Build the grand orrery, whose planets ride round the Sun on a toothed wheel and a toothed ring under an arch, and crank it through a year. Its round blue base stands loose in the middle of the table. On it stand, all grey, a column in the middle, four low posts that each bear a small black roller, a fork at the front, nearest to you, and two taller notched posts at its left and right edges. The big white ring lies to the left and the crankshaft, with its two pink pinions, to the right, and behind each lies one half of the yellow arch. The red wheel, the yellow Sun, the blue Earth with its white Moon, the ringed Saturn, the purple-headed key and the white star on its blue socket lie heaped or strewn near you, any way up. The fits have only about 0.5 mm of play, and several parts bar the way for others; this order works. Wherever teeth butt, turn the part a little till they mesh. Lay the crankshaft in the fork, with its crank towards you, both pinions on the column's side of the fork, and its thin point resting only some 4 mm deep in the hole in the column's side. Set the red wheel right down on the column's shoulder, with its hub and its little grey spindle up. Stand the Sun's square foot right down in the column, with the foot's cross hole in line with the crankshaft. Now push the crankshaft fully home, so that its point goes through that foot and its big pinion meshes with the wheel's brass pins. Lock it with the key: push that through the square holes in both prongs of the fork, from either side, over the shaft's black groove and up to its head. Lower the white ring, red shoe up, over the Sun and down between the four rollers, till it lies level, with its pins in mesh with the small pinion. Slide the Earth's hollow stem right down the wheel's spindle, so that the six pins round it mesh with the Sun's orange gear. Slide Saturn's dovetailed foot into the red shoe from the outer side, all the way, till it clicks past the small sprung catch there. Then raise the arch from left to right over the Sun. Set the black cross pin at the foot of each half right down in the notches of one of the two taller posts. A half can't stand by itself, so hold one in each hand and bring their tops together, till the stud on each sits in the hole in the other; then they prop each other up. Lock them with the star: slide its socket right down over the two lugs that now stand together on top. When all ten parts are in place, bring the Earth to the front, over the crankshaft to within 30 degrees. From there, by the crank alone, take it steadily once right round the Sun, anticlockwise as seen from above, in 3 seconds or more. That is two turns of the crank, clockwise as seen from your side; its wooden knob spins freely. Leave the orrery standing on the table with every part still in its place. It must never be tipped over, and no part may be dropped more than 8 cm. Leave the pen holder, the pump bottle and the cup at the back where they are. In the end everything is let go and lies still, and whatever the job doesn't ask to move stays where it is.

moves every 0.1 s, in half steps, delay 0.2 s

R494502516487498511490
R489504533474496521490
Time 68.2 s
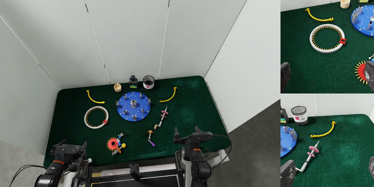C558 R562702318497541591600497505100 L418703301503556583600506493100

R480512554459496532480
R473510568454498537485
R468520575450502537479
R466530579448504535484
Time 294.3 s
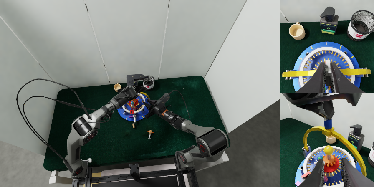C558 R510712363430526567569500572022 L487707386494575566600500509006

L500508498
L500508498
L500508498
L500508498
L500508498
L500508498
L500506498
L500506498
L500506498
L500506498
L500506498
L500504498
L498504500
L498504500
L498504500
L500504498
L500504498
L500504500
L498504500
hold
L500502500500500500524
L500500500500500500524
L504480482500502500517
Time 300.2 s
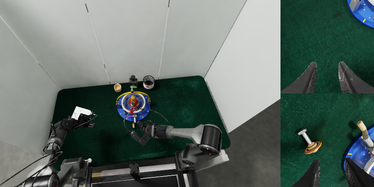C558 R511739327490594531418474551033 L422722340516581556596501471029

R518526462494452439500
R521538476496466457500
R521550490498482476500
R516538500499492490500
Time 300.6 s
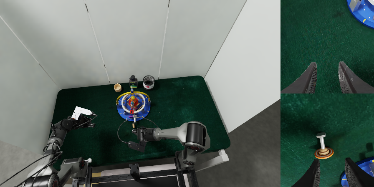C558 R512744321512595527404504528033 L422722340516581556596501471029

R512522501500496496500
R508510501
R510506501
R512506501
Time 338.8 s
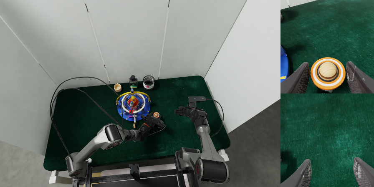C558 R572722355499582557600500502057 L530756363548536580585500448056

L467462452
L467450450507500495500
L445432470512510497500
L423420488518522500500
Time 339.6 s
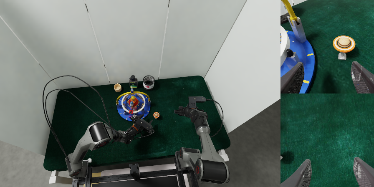C558 R570723355497581559600504501057 L510748354555540573578506438063

R404548480529498527500 L383436502511526493500
R413544481522496518500 L383450500507524493500
R423538486514492503500 L385468500503522494500
R429540487509490495500 L386480498499520494500
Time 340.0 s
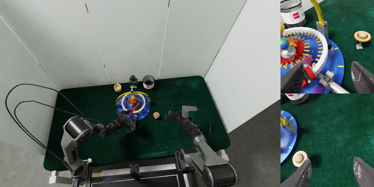C558 R553730352482568571597522504057 L488738356564539566569509428063

R439544486504492480500 L390496499494518495500
R443546484503490472500 L392506499492516495500
R447546485506488462500 L412504493493514493500
R451542489510490457500 L435500489495514493500
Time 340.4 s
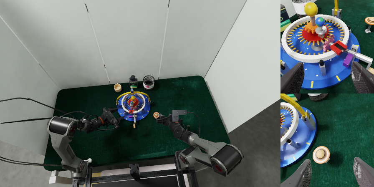C558 R539736350477564573597522511057 L466739358569542559563506423063

R465540504511494469500 L471490493499510492500
R484544518510498481500 L494486495503508492500
R494532517507500493500 L508482499505506492500
R493514511504498496500 L512482501505504492500
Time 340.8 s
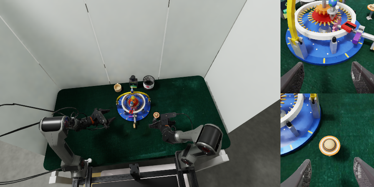C558 R532744349486566574599502516057 L453741357571545554560502420063

R497502506 L512482503505504492500
R502502504 L512482503505504492500
R504502502 L510484503505502492500
R506504503 L506490501
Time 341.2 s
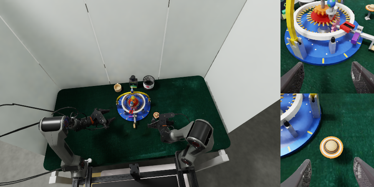C558 R530746350486565574599502516057 L454741356572544553559501419063

R504502502 L504496500
hold
hold
hold
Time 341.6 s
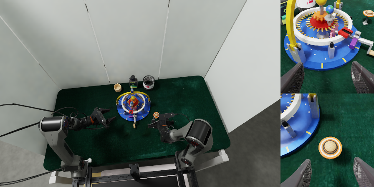C558 R531746351487565575599501516057 L455739357574542553558501419063

hold
hold
hold
hold
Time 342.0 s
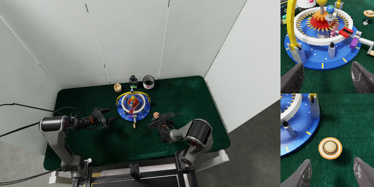C558 R531746351487565575599500517057 L455739357574541554559501419063

R499514514502498502500
R497526530502496502500
R495530534
R491526533502496504500
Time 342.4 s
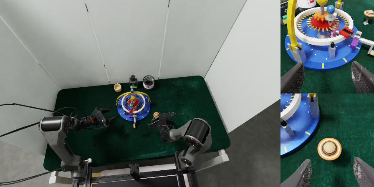C558 R531748352488565575598499518057 L455739357573541554559501419063

R487520531
R487516531503500506500
R487514529
R489512529
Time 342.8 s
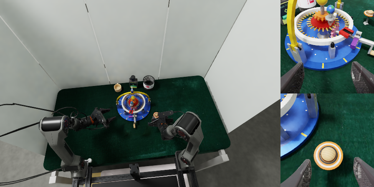C558 R531753357486565575598498520057 L455739357573541554559501419063

R490506521
R493500511
R493498505
R495496506
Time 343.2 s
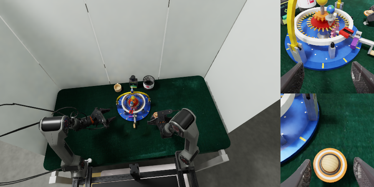C558 R530756360485564575598499520057 L455739357573541554559501419063

R495496506
R495496506
R496496504
hold
hold
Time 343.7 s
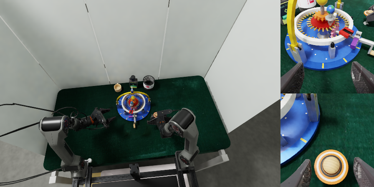C558 R530756361485564575598500520057 L455739357573541554559501419063

R500498500500500500476
R500500500500500500476
R500500500500500500486
R500500500500500500491
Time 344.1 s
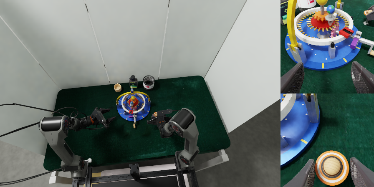C558 R529756361485564575598501519044 L455739357573541554559501419063

R500500500500500500491
R500500500500500500491
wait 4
R498478500
R496456498
R488442497498496500490
R481440492498492500490
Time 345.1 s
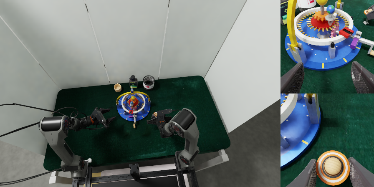C558 R529754361485563576598501519042 L455739357573541554559501419063

R444440482499474506490
R412440475501458510490
R382444470501446510490
R365448464503438506490
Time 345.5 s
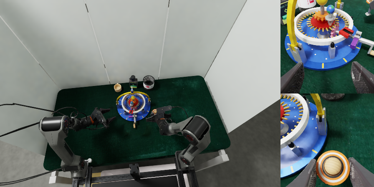C558 R525743361479562575597504524042 L455739357573541554559501419063

R357462461502434498490
R355476459501434494490
R361494462499438488490
R367512460498442482490
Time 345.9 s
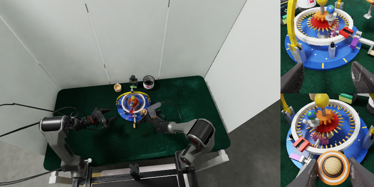C558 R504735357453559566584506554042 L455739357573541554559501419063

R413522485498460484490
R455524509499474488490
R485520512499488494490
R497512510498496496490
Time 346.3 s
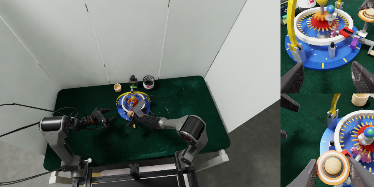C558 R484735354440563550565501576042 L455739357573541554559501419063

R502508502
R502504500
R504506500
R504506500
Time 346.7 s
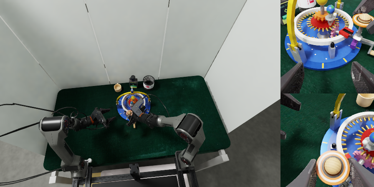C558 R483737355439563548562500578042 L455739357573541554559501419063

R502504500
hold
hold
hold
R500504502500504502490
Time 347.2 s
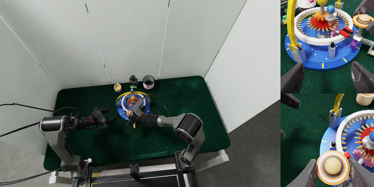C558 R483737355440564548562500578042 L455739357573541554559501419063

R498506502500508502490
R499504506502508504490
R499500510502506504490
R497496506
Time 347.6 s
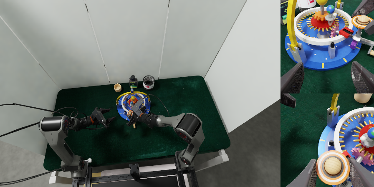C558 R484739356442565549565501576042 L455739357573541554559501419063

R498496504
R496496504
R496494504
R496494504
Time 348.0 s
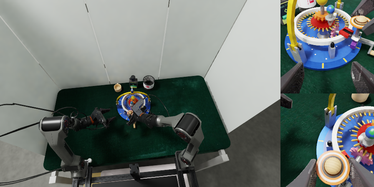C558 R484739357442565550566501575042 L455739357573541554559501419063

R496494504
R496494502
R496494502
R498494502
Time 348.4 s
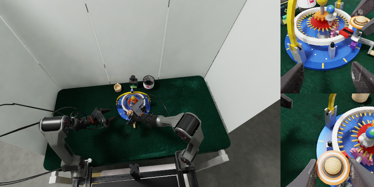C558 R484739357442565550566501575042 L455739357573541554559501419063

R498496502
hold
hold
hold
hold
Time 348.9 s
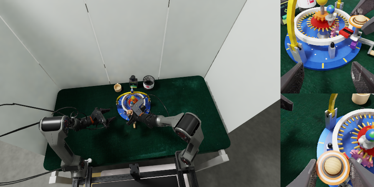C558 R484738357441564550566501575042 L455739357573541554559501419063

R500500502
R502500504500502498490
R501500506
R501500506500504498490
R502502504
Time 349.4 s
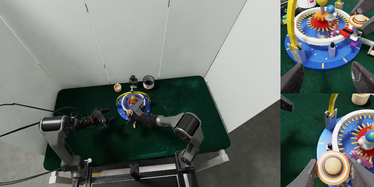C558 R483738358441563551566501575042 L455739357573541554559501419063

R502504504
R501504506
R503502508
R505502511
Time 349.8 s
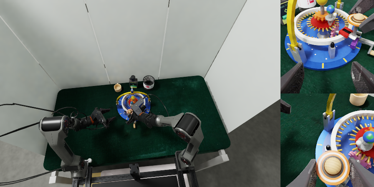C558 R483738358442563552567501574042 L455739357573541554559501419063

R505502511
R505502513
R505502515
R507502515
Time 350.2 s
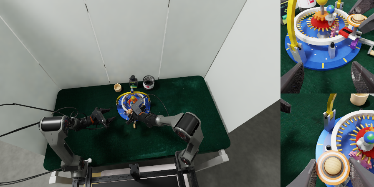C558 R483738358442564551567501575042 L455739357573541554559501419063

R505500513
R504502504
R502502502
hold
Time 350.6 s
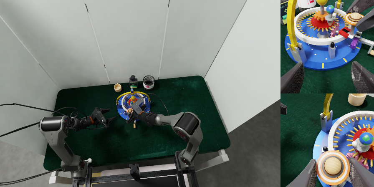C558 R484738360443564552567501574042 L455739357573541554559501419063

R501502506
R503500510
R503500512
R501500510
R501502510
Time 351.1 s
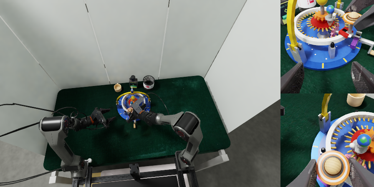C558 R484738361443564552567500574042 L455739357573541554559501419063

R501502510
R503502510500500500490
R501502510
R501500506
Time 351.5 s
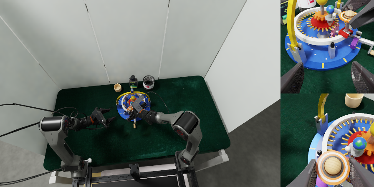C558 R484738364443563552568500574042 L455739357573541554559501419063

R502500504
R502500504
R502500504
R502500504
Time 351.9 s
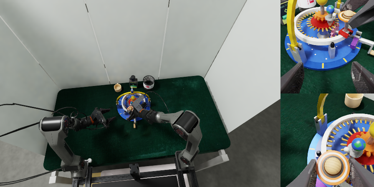C558 R484738364443563552567501574042 L455739357573541554559501419063

R502500504
R502500504
R502500504
R502500504
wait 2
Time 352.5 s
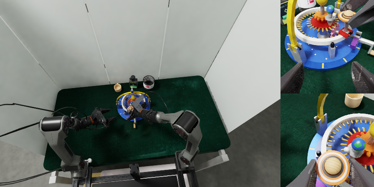C558 R484738364443564552567501574042 L455739357573541554559501419063

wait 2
R500500502502500500514
R500500500502500500511
R512486483500500500507
R520470462
R537462454 L521506492487496509500
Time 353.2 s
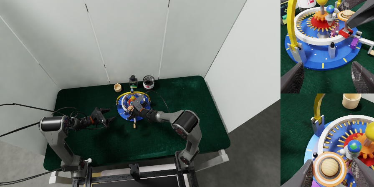C558 R485738365443563553568500574051 L455739357573541554559501419063

R549462451 L542512486474492519500
R577472456492506495500 L559514474461482526490
R601482460487512491500 L562514468457472530490
R626490465483520488500 L561512470457462528488
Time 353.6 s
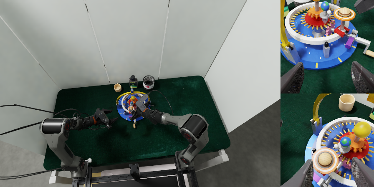C558 R491731362443562554569499573051 L460740354570550550559498420061

R642494468483524486500 L561510472459454526492
R650498469483530488500 L561508474461444524490
R652498469483532490500 L563508474464438522493
R652500469483536492500 L561506472468432521490
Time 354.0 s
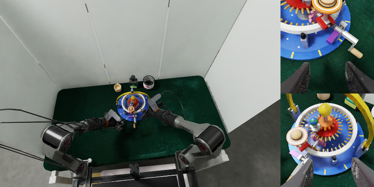C558 R513727361454567558578499562051 L471744348551572546573491433046

R648500469483538494500 L559508472470428519493
R646500469481544494500 L555510475478426520495
R644500471481546494500 L553510477482426520500
R640504472478548496500 L543510476488424517500
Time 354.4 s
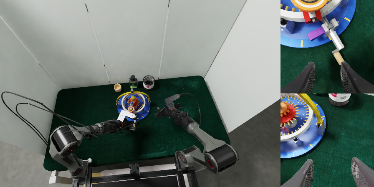C558 R539724360472572563591499541051 L483746343526585545593491464034

R635500476476548498500 L535508475490426515500
R605494479482538500500 L515524489497450512500
R575490476486528501500 L502538504499472508500
R534496479492514501500 L493528509501488506500
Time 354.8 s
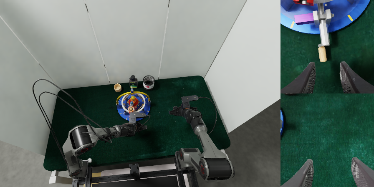C558 R565723358493580560599500511051 L492749338502590543600498502033

R506500483496504502500 L497510512504494502500
R491502487 L501494510
R487502489 L503490510
R487502489 L503490508
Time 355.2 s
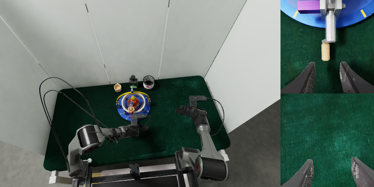C558 R573722357500582558600500501051 L491754338495591542599501510033

R485502488 L501490508
R487504489 L501492508
R489506491 L501494506
R493506493 L502496502
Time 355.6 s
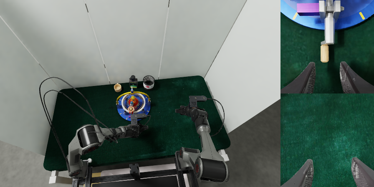C558 R573722356500581558600500501051 L491754339495590543599500510033

R496506496
R498504498
hold
hold
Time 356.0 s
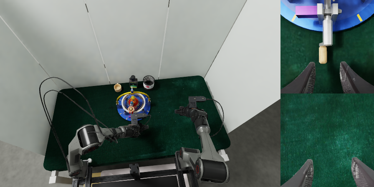C558 R572722355499582557600500502051 L492754339496590544599500510033

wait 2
L491514507
L486530515
L486540517
L489544513
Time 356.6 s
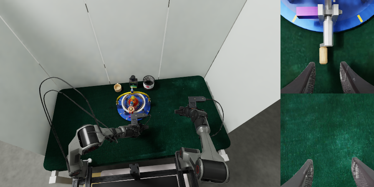C558 R572722355499582557600500502051 L491754340495590544599500511033

L495540510
L497536510
L498528504
L500518500
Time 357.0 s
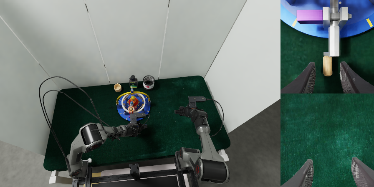C558 R572722355499582557600500502051 L490759343494589545599501511033

L500512498
L498510496
L498508496
L498508496
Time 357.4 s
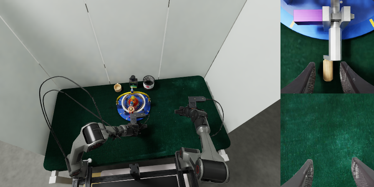C558 R572722355499582557600500502051 L490761343494589545599501511033

L498508498
L498506498
L498504498
hold
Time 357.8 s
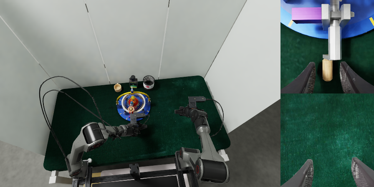C558 R572722355499582557600500502051 L490761343495590544599500511033

hold
L500500500500502502475
L500500500500502502475
L500500500500502500489
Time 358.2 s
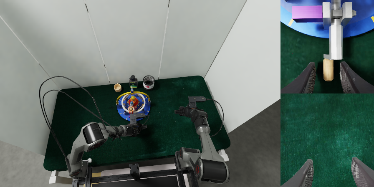C558 R572722355499582557600500502051 L490762343495590544599501511026

hold
hold
hold
L500500500500500500504
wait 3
L496498500
L492494499
L484492498
L478490498
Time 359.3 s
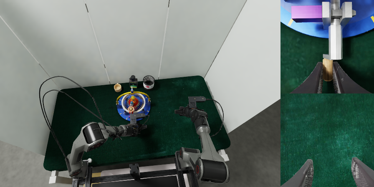C558 R572722355499582557600500502051 L490762343495590544599500510012

L480486498
L480482498
L482478498
L484476498
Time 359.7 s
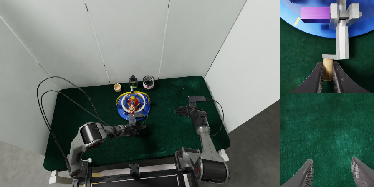C558 R572722355499582557600500502051 L488761342496590543600499510012

L488472499
L492470499
L498468498
L502468498
